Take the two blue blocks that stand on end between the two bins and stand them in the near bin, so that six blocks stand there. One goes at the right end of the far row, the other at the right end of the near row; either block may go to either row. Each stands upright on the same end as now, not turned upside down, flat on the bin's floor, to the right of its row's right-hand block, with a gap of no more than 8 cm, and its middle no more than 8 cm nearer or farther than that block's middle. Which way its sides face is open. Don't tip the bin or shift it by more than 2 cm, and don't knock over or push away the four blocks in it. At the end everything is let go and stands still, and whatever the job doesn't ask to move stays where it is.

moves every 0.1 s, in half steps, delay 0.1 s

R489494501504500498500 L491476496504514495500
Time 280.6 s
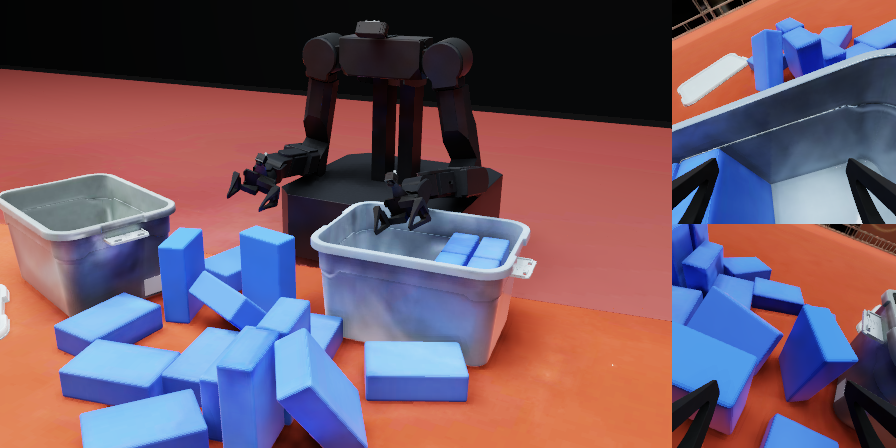C520 R437649697458537417410472533099e472643812 L537649642459537417421531553099e611643736

R477492503504500495500 L478454493509528491500
R464480501504498495500 L477418478501532488500
R451470501505500497500 L470404473499534489500
R444466500505502497500 L457420487502534490500
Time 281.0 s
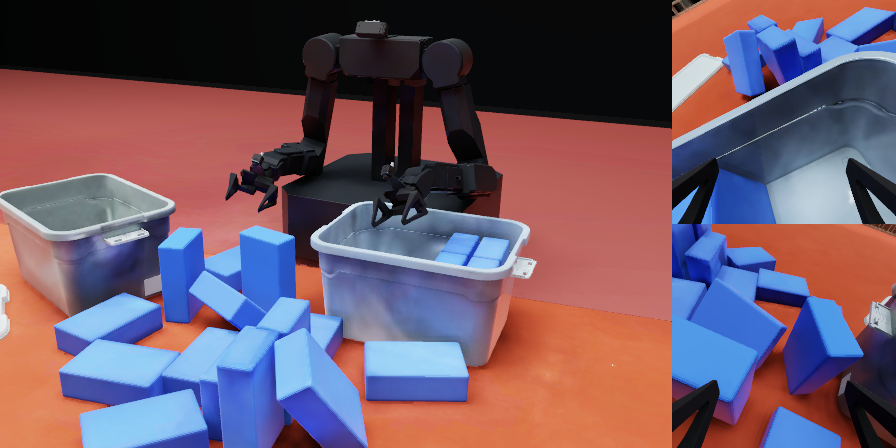C520 R434649697462544419408476530099e468642811 L532641642445548431437530572099e614640725

R448468500506500494500 L452436496502534487500
R446468501506500494500 L439450509505536488500
R441468504507502496500 L435458509505534488500
R458478502 L457476505503520492500
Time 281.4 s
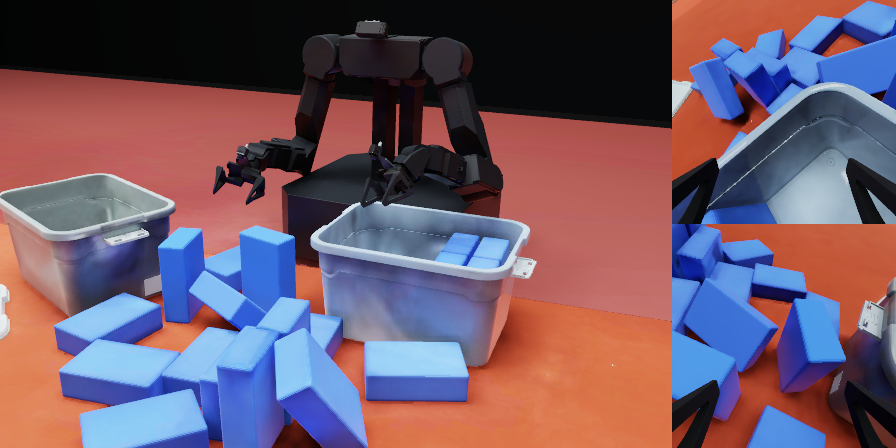C520 R426644697465551421406479528099e461640809 L521630644434555449459531586099e612635710

R461482503504502498500 L457494509504518491500
R462490504508500494500 L447506524510524488500
R454484504505502497500 L442500519507522492500
R452478503505502497500 L440494516505522493500
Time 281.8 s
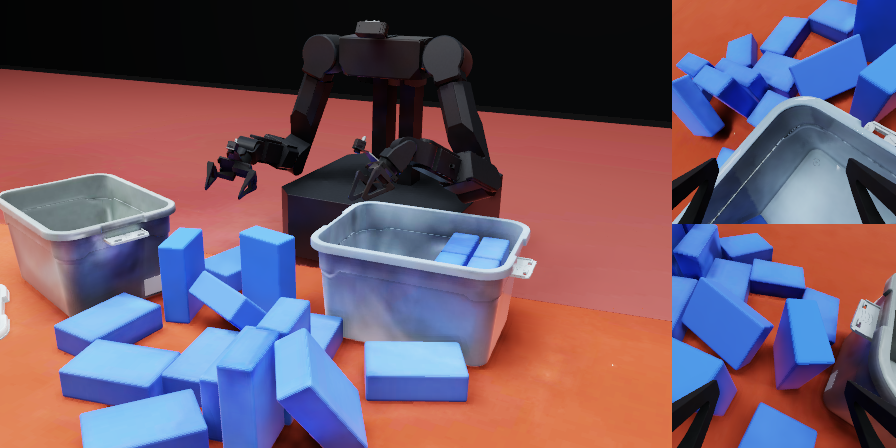C520 R420640697467554423406481527099e455638807 L513628647432561459473531591099e607632701

R459484504508500494500 L431506532509526491500
R454484504505502497500 L432504529508522494500
R454482502504502495500 L432500529509524495500
R455486505508502494500 L430504530511528492500
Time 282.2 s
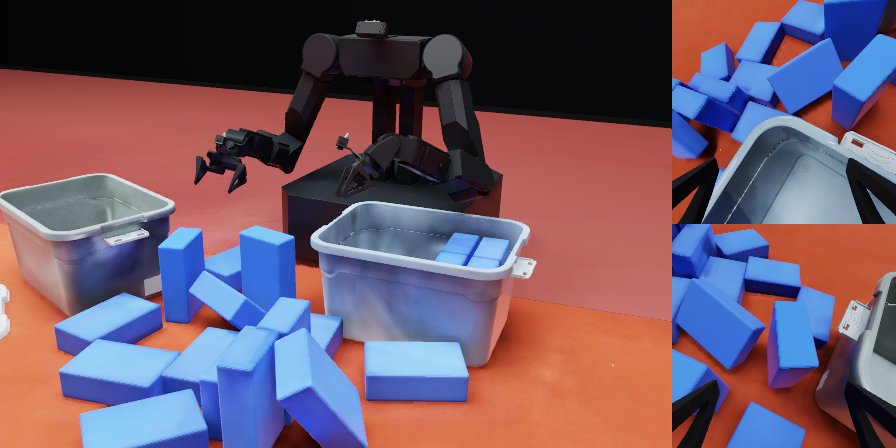C520 R415638697471559425404485525099e449635805 L502629653430566473490528596099e600629694

R454484504507502496500 L435502523509522491500
R454480504504502495500 L433502527507522492500
R454482504508502494500 L430506535509528491500
R457484505506502494500 L436504529510524493500
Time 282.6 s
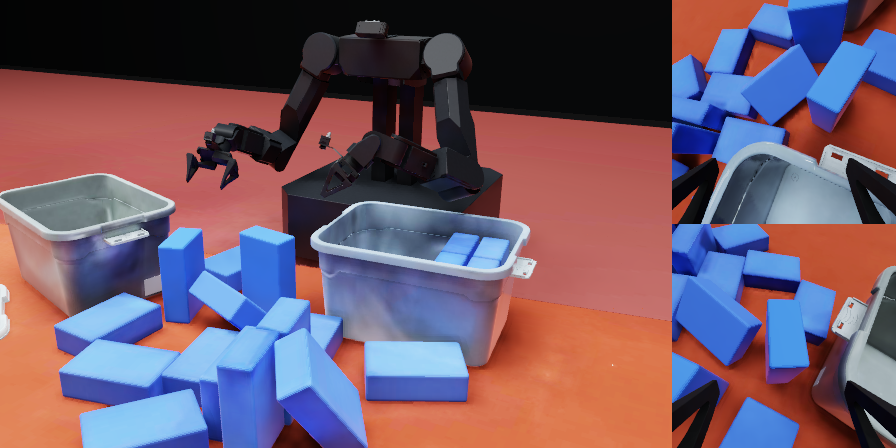C520 R409635698474564428404488524099e443632803 L491630659431572489508523597099e591626688

R454480504504502495500 L434500526508522494500
R455484505508502494500 L433506531508526489500
R455484505507502496500 L436504529509522491500e445458459
R454478504504502495500 L434502528509522491500e443452460
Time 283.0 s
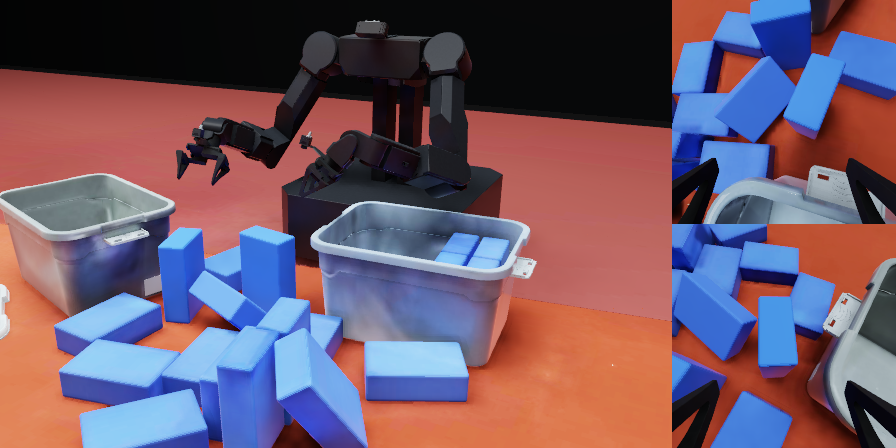C520 R402632697476568431403490523099e438628800 L479630664434575504525517595099e580620682

R455482505505502493500 L438510528507526487500
R455484505504502495500 L441508525508522489500
R455480505506502494500 L437516531509524491500
R455484505508502494500 L440532527510526488500
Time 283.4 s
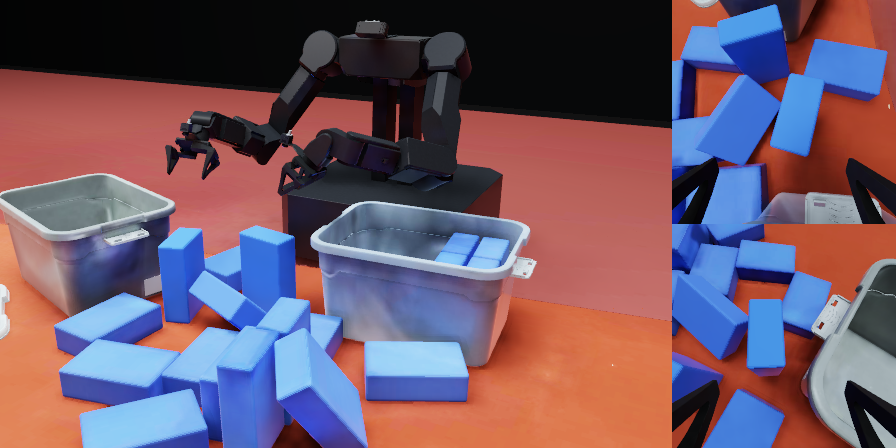C520 R397629698481572434403494521099e433624798 L469632670441579517542512590099e568613677

R456482503504502495500 L449532520510518488500
R459484504506502494500e462462497 L459544517510520488500
R460488505510502493500e461456498 L469558514507524487500e438452490
R459486508509500495500 L477560503505516484500
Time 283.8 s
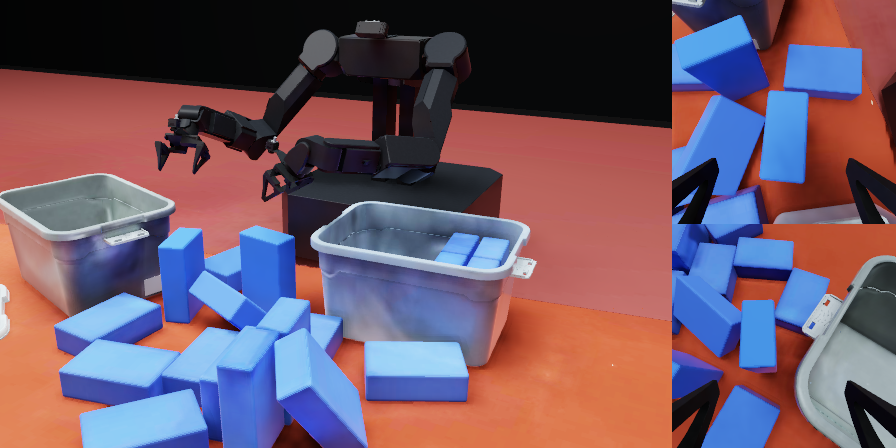C520 R390626698483575437402496521099e428619796 L460640674449580532557504582099e558607675

R468486503504500495500 L487550500503508489500
R475496504505502497500 L492544497
R481498503504502495500 L498540501
R481494503e477468508 L498530505
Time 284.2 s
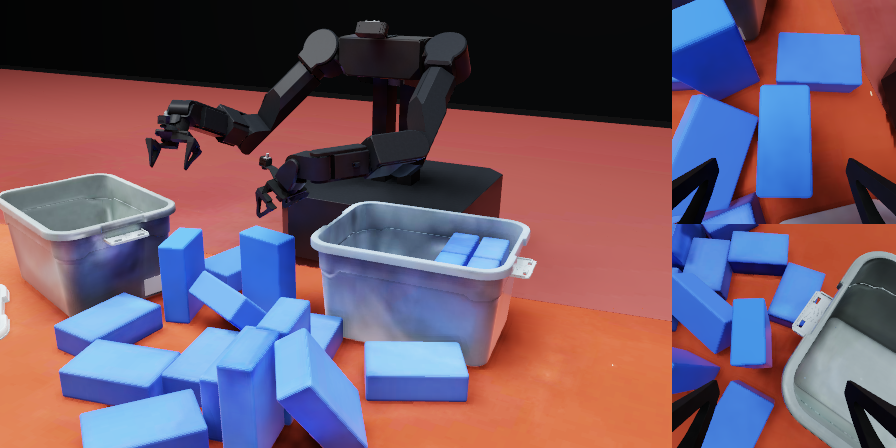C520 R386624698485577438402499522099e423613796 L459648673453581534560501580099e552603675

R483494502e475466513 L496524509
R481496510505500502500 L495522512
R488498504 L497522511
R489498501 L496522509
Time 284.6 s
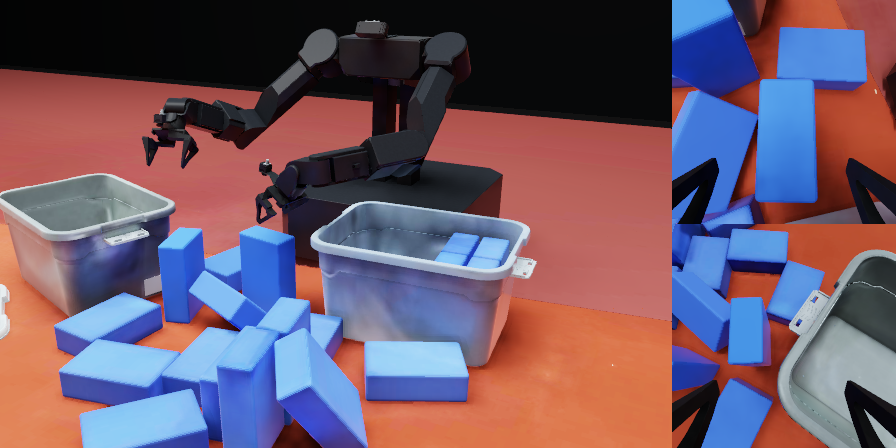C520 R384623698486578439402499521099e420610796 L459651673453581534560501580099e551603675

R488496502504502498500 L496522509
R488494502e481472508 L497522511
R489494501e482474509 L497514511
R488500511 L497508508e494490497
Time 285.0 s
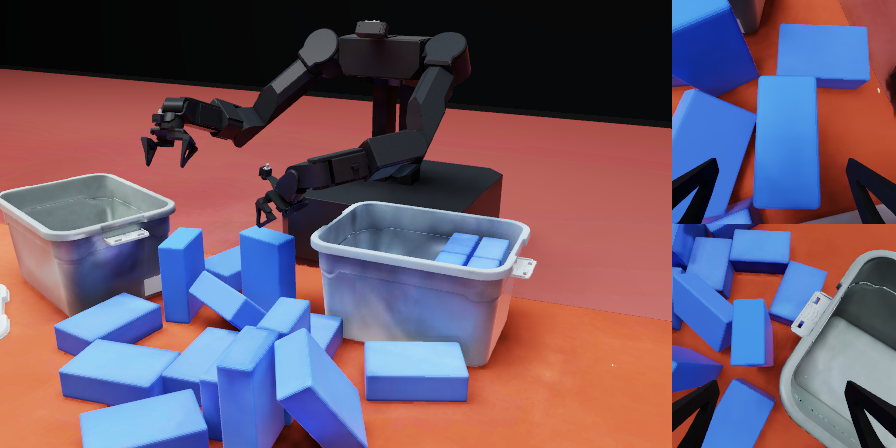C520 R383622698487579440402499521099e419608796 L458654673453581534560501580099e550603676

R493500504 L496506509e494490497
R495502503 L500506504
R495502503 L500498496
R496500502 L500498496
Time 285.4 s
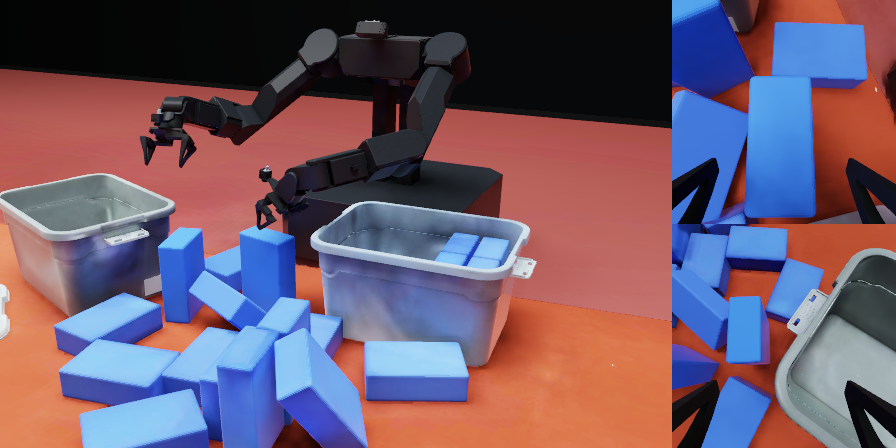C520 R383623698487579441402499521099e418606797 L459656675454582535561500580099e550602675

L498498496
R496498502
hold
hold
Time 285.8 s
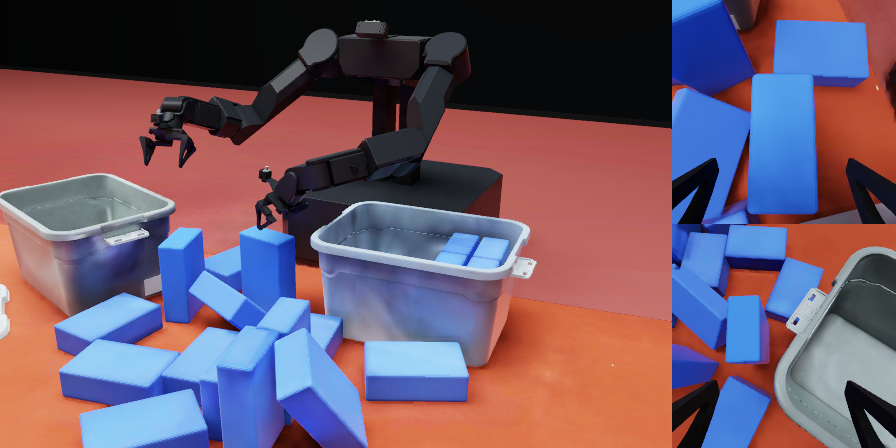C520 R382623699487579441402499521099e418606797 L459656674455582535560500580099e550602675

hold
hold
L500526500
L500546500
L505548502
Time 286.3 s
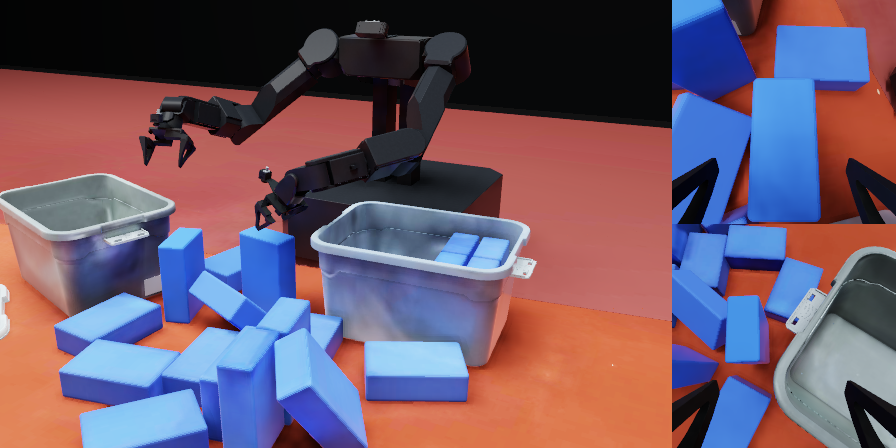C520 R382623699487579441402499521099e418606797 L458659674453581535560500580099e549602676

L502540504
L498536505
L501536506
L501528502
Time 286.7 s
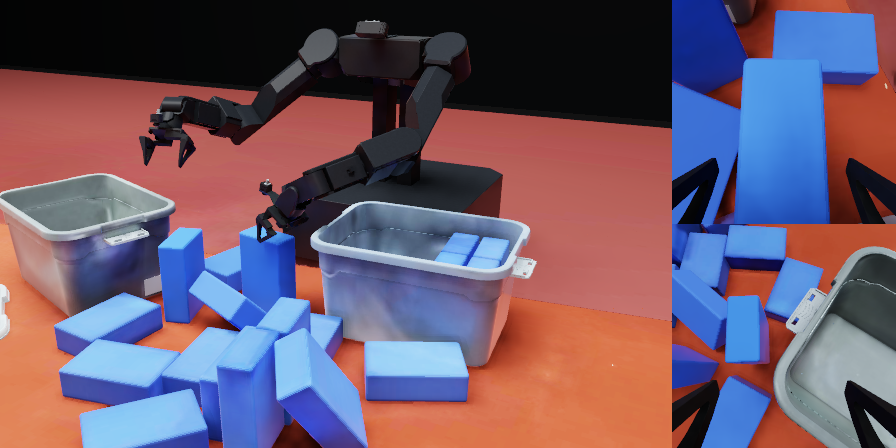C520 R382623699487579441402499521099e418606797 L458666675454581536560500580099e547601676

L501522502
L499516503
L499516503
L498516501
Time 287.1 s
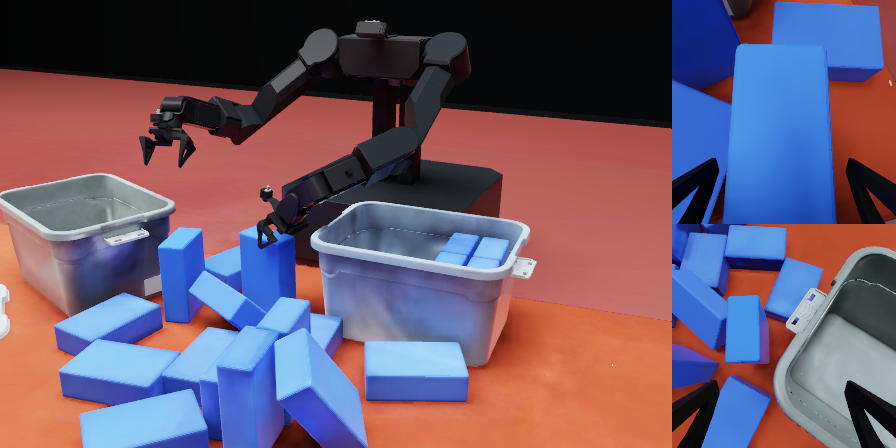C520 R382623699487579441402499521099e418606797 L459670675454581535560499580099e545601677

L498516501
L499512503
L499506503
L499504503
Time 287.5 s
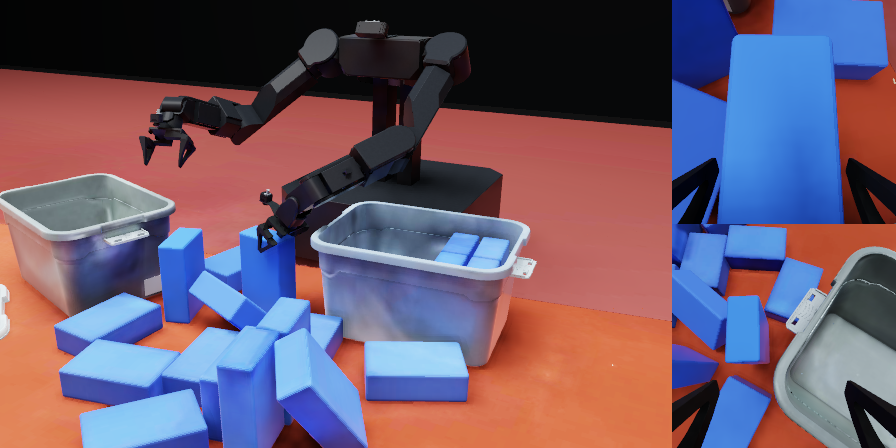C520 R382623699487579441402499521099e418606797 L458672675454581535560499580099e543600678

L499504503
L499502503
L497500504
L497500504
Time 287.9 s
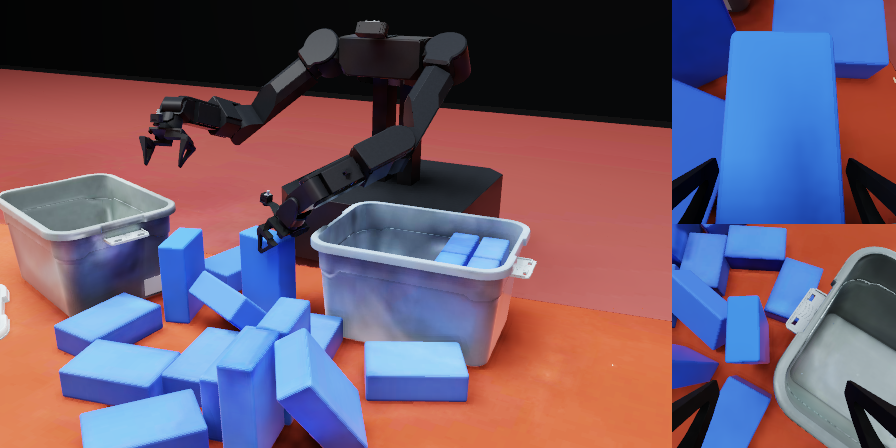C520 R382623699487579441402499521099e418606797 L459672675454582535560499580099e543600678

L497500504
hold
hold
hold
L500500500498500501460
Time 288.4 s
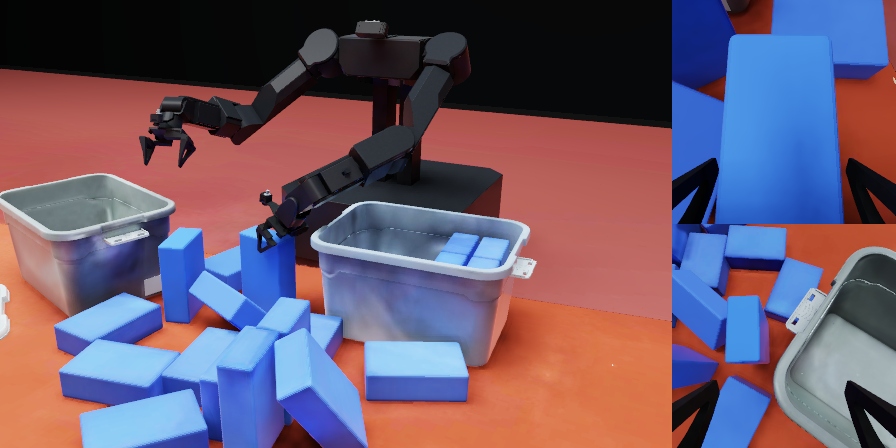C520 R382623699487579441402499521099e418606797 L458672675454582535560499580099e543600678

L500500500498500501460
L501500502501500502460
L503502501503500501460
L504504500500500500460
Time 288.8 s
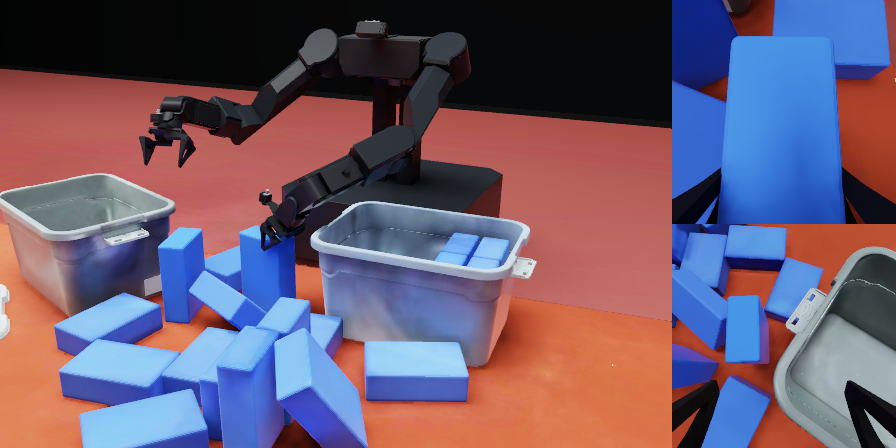C520 R382623699487579441402499521099e418606797 L458672675454582535560500580067e543600678

L504502498500500500460
L503502501502500499460
L501470502
L504442498
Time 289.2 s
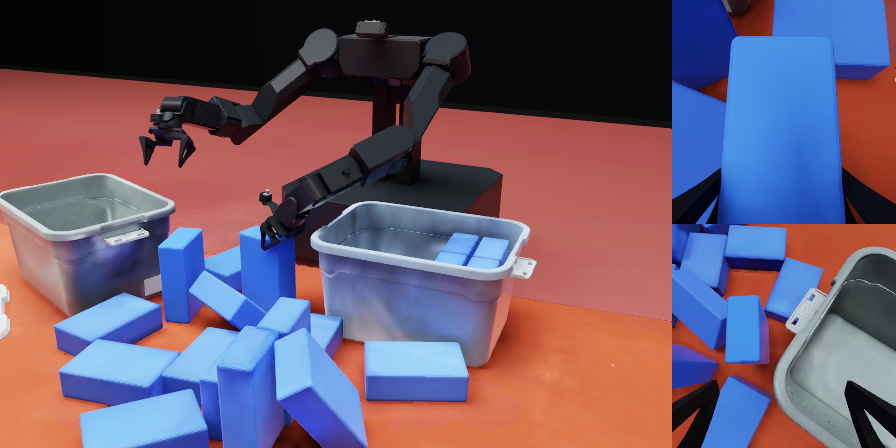C520 R382623699487579441402499521099e418606797 L458671675457583534561499579067e544600677

L498440496501500506490
L499438494502498508490
Re490484507 L503434501
Re489482510 L497422499501500506490
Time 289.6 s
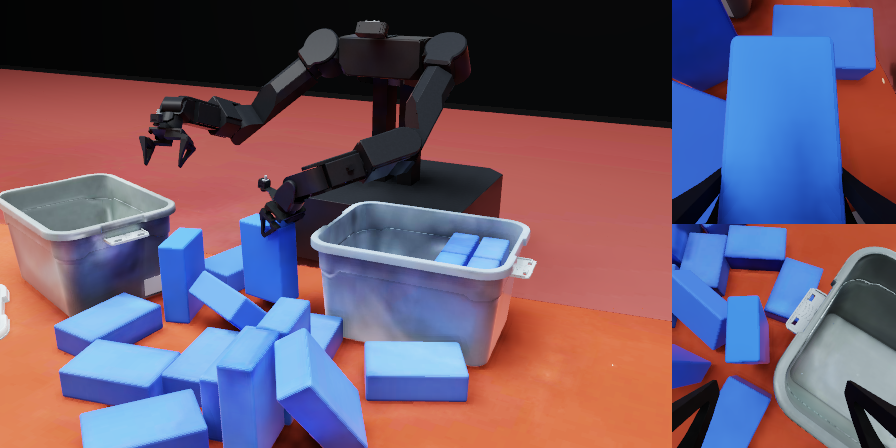C520 R383622698487579440402501522099e418606797 L459659675457584534561499579067e548601676

R497500504 L496444497501500506490
R504500498 L496444497501500506490
R504500495 L502432495
R504500498 L500418491
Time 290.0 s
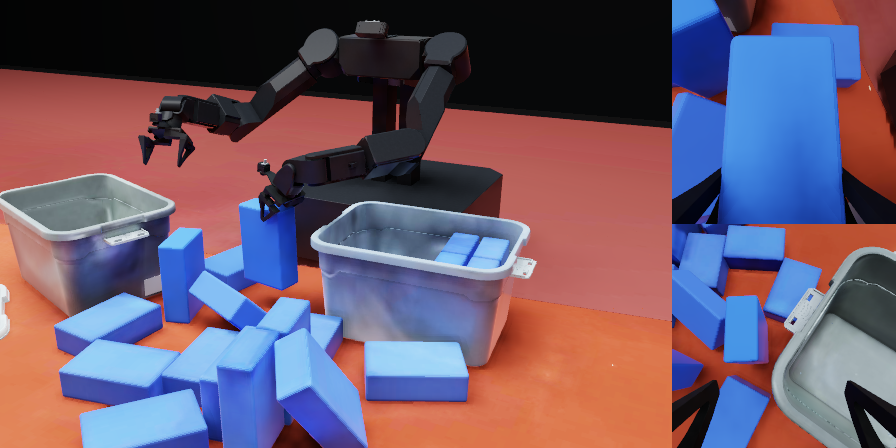C520 R382622699486579441402499522099e417604798 L459648676458583535562498579067e550602675

L497440490499498507490
R504502498e492484506 L497434486498498505490
R504502498e490484507 L499420485
R497498504 L497404481495500507490
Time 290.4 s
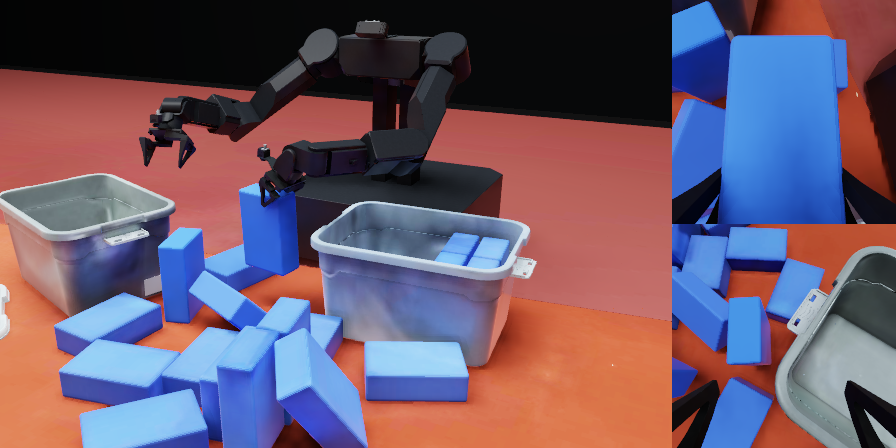C520 R382624699487580441402500521099e416603799 L459638677458583536561496579067e552601674

R496494502 L496426484495500507490
R499496498 L500430487496498505490e513458473
L505424488e517450468
L509414482490498503490
